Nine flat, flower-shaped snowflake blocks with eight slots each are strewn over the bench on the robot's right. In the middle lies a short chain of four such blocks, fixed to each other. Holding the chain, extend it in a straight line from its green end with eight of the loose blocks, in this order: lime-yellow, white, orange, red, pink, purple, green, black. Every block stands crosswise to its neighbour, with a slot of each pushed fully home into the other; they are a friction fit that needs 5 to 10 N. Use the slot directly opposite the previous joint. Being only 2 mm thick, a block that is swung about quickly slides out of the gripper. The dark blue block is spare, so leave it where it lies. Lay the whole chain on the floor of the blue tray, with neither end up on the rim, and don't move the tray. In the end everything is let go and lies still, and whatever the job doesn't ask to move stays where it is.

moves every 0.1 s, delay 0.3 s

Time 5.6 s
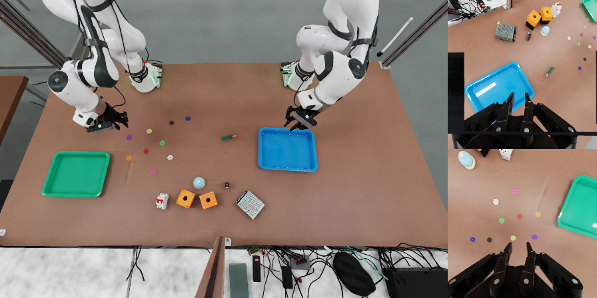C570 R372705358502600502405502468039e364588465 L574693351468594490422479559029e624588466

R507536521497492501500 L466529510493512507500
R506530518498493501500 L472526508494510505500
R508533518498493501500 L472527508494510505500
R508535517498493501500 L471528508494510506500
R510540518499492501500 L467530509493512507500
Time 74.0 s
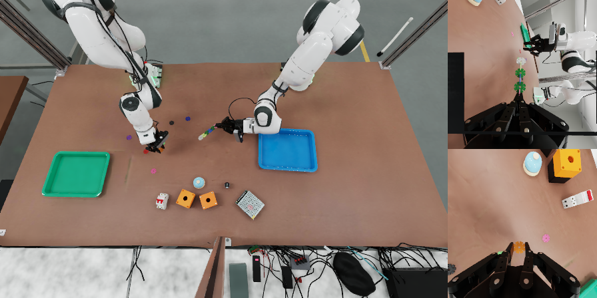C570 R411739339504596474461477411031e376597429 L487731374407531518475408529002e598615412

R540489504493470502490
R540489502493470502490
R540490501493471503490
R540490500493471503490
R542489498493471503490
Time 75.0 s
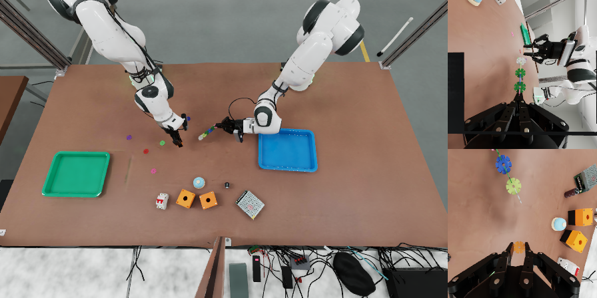C570 R441733346517594469530466411031e380597432 L487731374407531518475408529002e598615412

R528500493496484500490
R525502493497487500490
R523503494498489499490
R522503494498491499490
R520503494499492499490
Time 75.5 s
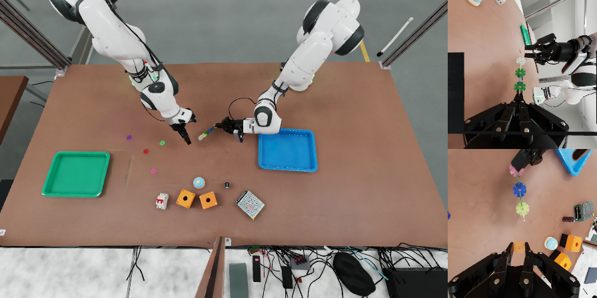C570 R451730348522593469553462424031e380597432 L487731374407531518475408529002e598615412

R518503494499494499490
R517503495499496499490
R517503496499497499490
R516504497
R515504496
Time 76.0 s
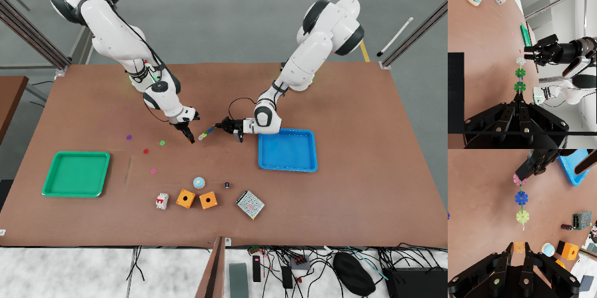C570 R455730349524592470558462429031e381598431 L487731374407531518475408529002e598615412

R512504494
R510504492
R509504492
R509504492
R509504493
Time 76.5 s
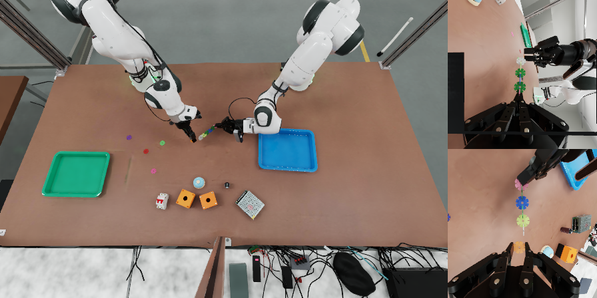C570 R457730350524592470560461430031e382598431 L487731374407531518475408529002e598615412

R508503494
R505502497
R503500499
hold
R499497501
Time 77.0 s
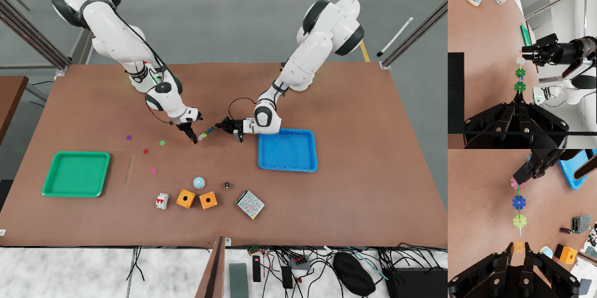C570 R459731349525592470560461430031e382599429 L487731374407531518475408529002e598615412

R498497501
R498498501
R498498501
R498498501
R498498501
R498498501
R498498501
R499498502e499498503
R502498504e500499503
R503499505e501499503
R503499505e501499502
R502500504
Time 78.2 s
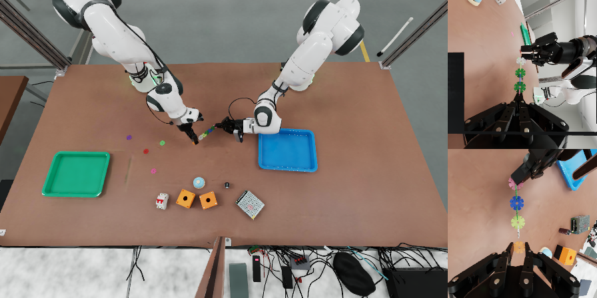C570 R460731348526592470560460430031e383600428 L487731374407531518475408529002e598615412

R500500502
hold
hold
hold
hold
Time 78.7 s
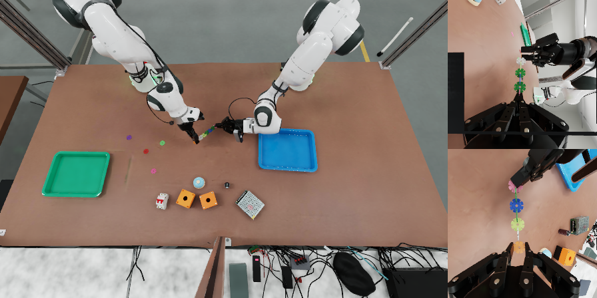C570 R461731349526592470560460430031e383600428 L487731374407531518475408529002e598615412

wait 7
Re499500500
Re499500501
Re499500500
Re499500500
hold
hold
hold
hold
R500500501
R501500501
R501500502
R502500502
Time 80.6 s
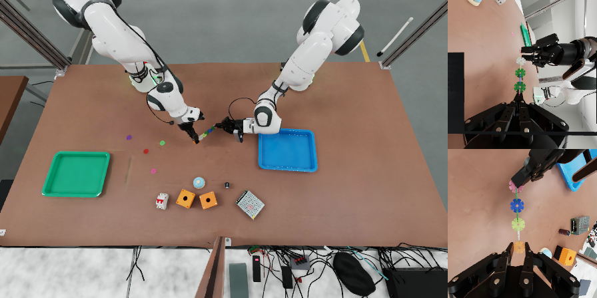C570 R461731349525592470560460430031e383599428 L487731374407531518475408529002e598615412

R503500503
R503500503
R504500503
R504500503
R504500503
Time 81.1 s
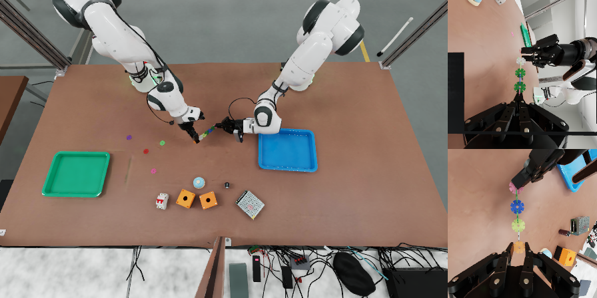C570 R462731349526592470560460430031e383599428 L487731374407531518475408529002e598615412

R504500503
R504500503
R503500502
R503500502
R502500501
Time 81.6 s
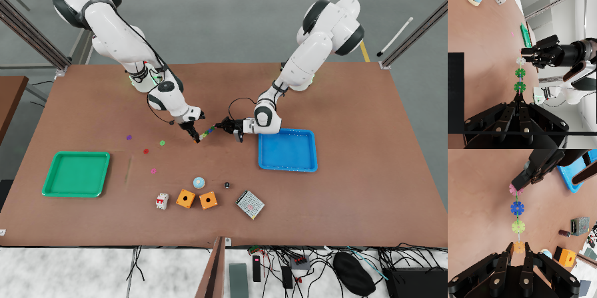C570 R462731350526592470560460430031e383599428 L487731374407531518475408529002e598615412

R502500501
R502500501
hold
hold
hold
hold
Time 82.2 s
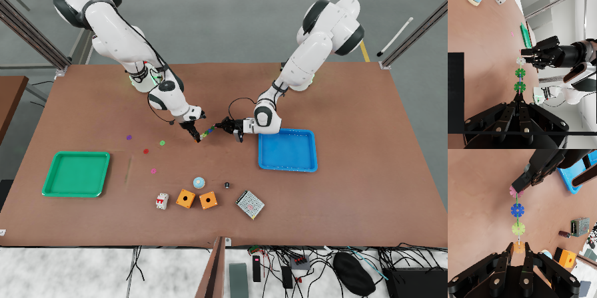C570 R463731351526592470560461430031e383599429 L487731375407531518475408529002e598615412

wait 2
R501500500
R502501501
R503501502
R504501503
R505501503
R506501504
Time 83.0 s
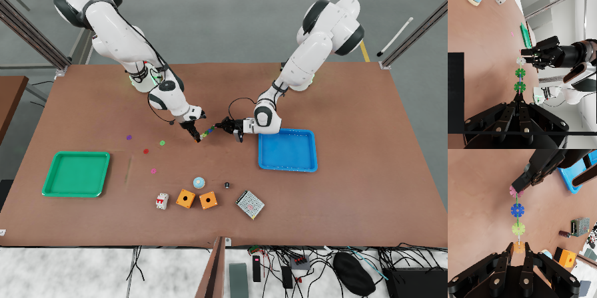C570 R463731351525592470560461430031e384599429 L487731375407531518475408529002e598615412

R507501505
R507501505
R508501505
R507501505
R507501505
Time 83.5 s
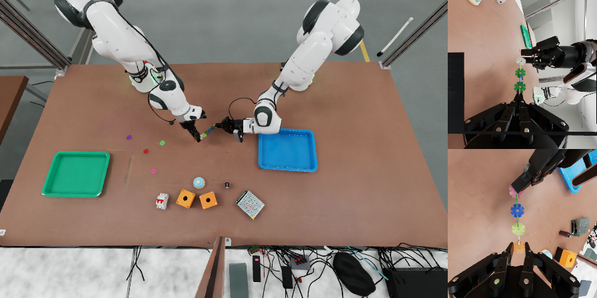C570 R463731351525592470559461430031e384599429 L487732375407531518475407528002e598615412

R507500504 L500499498
R507500504 L500499498
R507500504 L500499498
R507500504 L500499498
R505500502 L499499498
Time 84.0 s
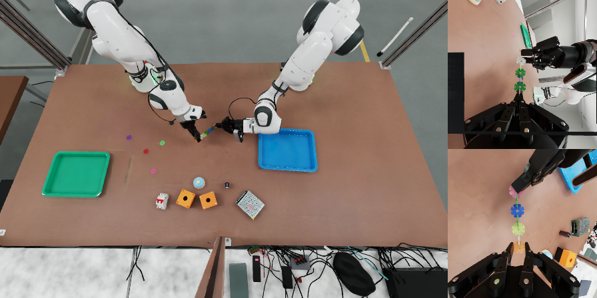C570 R463731351525592469559461430031e384599429 L487732375407531518475407528002e598615412

R505500502 L499499498
R505500502 L499499498
R505500502 L499499498
R505500502 L499499498
R505500502 L499499498
R505500502 L499499498
R505500502 L499499498
R505500502 L499499498
R505500502 L499499498
R504500501 L499499498
R504500501 L499499498
R504500501500499499514 L499499498
R503500500500499499507 L499499498
R503500500500499499515 L499499498
R502500500500500499509 L499499499
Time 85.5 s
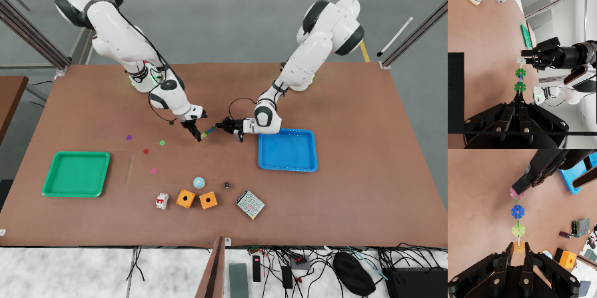C570 R464731352525592470560461430031e385599429 L487732375407531518475407528002e598615412

R495501494500501500507 L500502503
R490502490 L501504506
R490502489 L501504506
R492501491 L501504506
R496501495 L501503505
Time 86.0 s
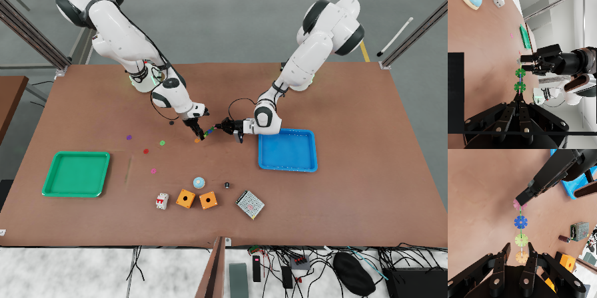C570 R467731355526592470560460431046e385599430 L487731373406531517475408529002e598615412

R500501498 L500502504
R502501500 L500501503
R502501500
R502501500
R502501500
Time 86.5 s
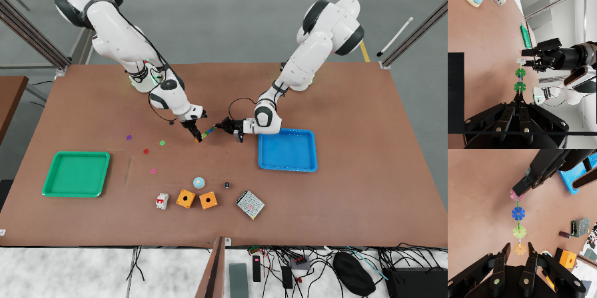C570 R464731352525592470559460430046e384599429 L487731374407531518475408529002e598615412

R497500497
R493499494
R482496485
R472493477501502499500
R475493480
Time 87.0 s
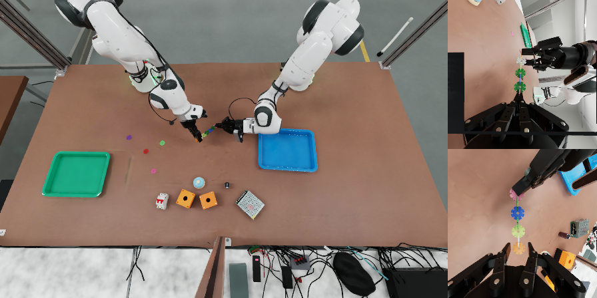C570 R464731352525592469560460431046e384599429 L487732375407531518475408529002e598615412

R471496485503510498500
R469499493504517498500
R467502500506523497500
R464504505507527497500
R461505509507529497493 L500500499499499499498
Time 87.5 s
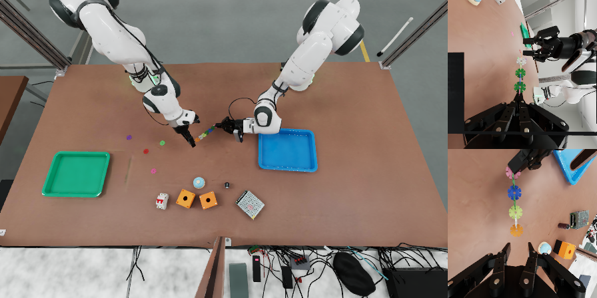C570 R455730343525592469557460428046e381599427 L487732375407531518475408529002e598615412

R460504511507530498493
R460502513507531498493 L501500499497499496498
R460500514507531498500 L501499500495499495498
R460499514507531498500 L502498501491500493498
R459499514507531498500 L502496502489500491498
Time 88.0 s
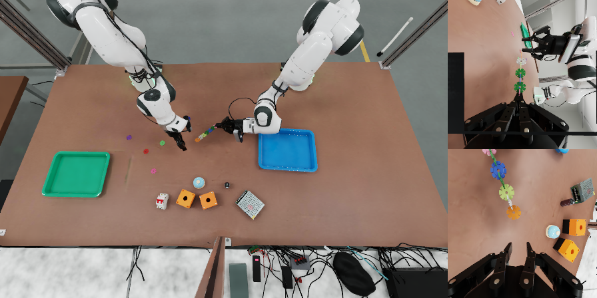C570 R445733340520593469535463414039e379599427 L487732375407531518475408529002e598615412

R459500514507531498500 L503495504485501489498
R460500515507531498500 L505494506483501487498
R461500515508531498500 L506493508481501485498
R461500515508531498500 L508493509479501484498
R462500515508530498500 L509493509478501484498
